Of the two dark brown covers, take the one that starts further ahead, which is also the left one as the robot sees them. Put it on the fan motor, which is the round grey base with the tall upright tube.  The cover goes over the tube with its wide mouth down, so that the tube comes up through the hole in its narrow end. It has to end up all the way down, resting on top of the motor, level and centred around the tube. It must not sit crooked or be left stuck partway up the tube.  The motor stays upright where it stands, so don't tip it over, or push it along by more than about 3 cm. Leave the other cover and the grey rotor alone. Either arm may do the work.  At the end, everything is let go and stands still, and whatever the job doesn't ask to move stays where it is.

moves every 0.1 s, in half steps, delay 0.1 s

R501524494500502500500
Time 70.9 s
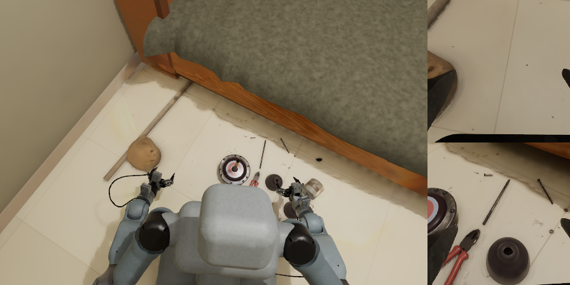C570 R596826316483558579598500521102e612732180 L436825327529557577595495468102e407739189

R502546488500506500500
R503566479500508500500
R503572479500508502500
R505574477498508502500
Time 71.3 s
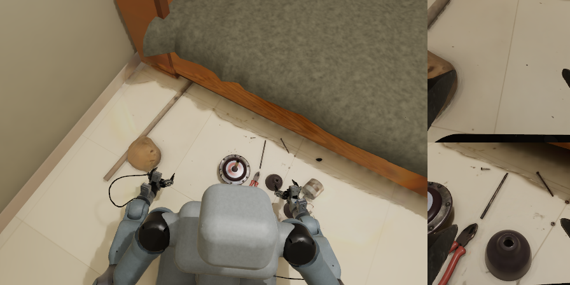C570 R596835314485558580598500517102e609736180 L436825327529557577595495468102e407739189

R505568479498508500500
R504560483500506500500
R502550486500506500500
R502540488
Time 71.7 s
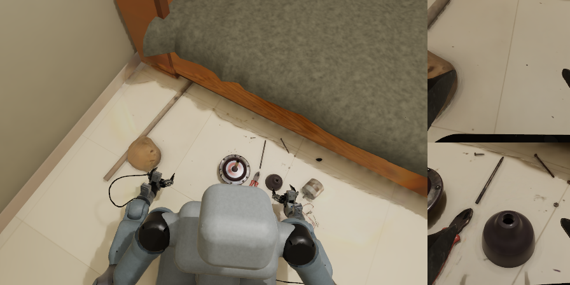C570 R597847310489558581599501513102e604742181 L436825327529557577595495468102e407739189

R501532492
R503522495500502500500
R501518496
R499516496500502500500
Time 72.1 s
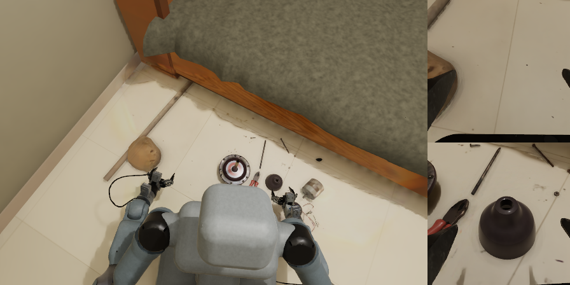C570 R597853308490558581599501511102e602746181 L436825327529557577595495468102e407739189

R499516494
R499516494500502500500
R501516496
R501516496
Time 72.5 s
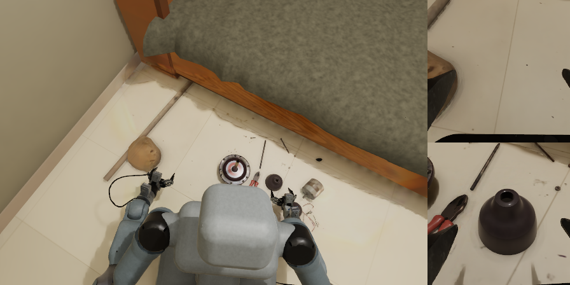C570 R597856307491558581599501510102e601747182 L436825327529557577595495468102e407739189

R502510498
R500504500
hold
hold
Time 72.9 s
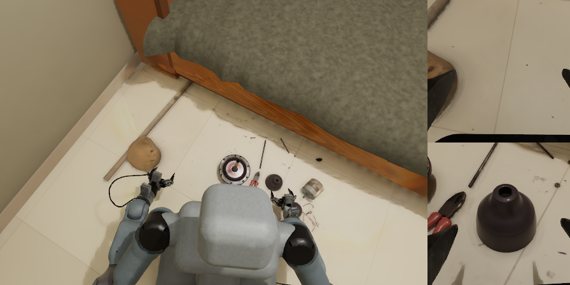C570 R598857307492558581600501510102e600749183 L436825327529557577595495468102e407739189

hold
R496516515
R496532531
R496542541
R497540539
R498530527
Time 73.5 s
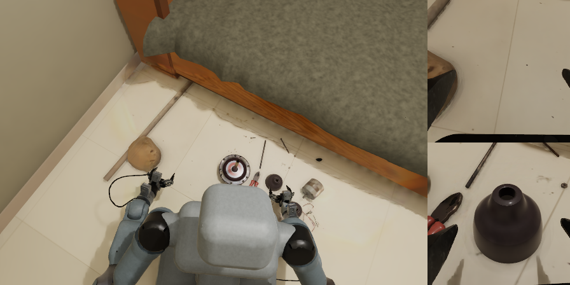C570 R597863313491558581600501510102e599754187 L436825327529557577595495468102e407739189

R501526520
R499524518
R499520518
R498516516
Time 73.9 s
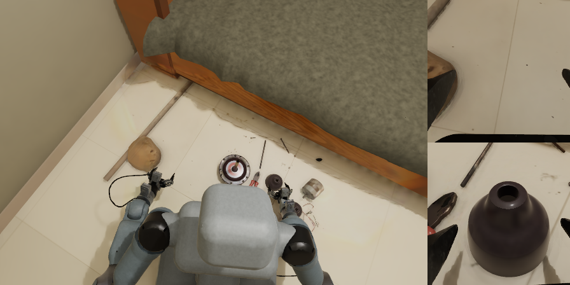C570 R596868318492558581600501510102e598759192 L436825327529557577595495468102e407739189

R500514512
R499512508
R499512508
R499512510
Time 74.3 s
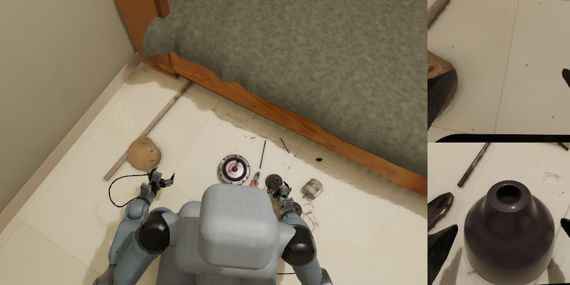C570 R596871320492558581600501510102e597762195 L436825327529557577595495468102e407739189

R499510510
R499508506
R498504502500502500460
R500502500500502500460
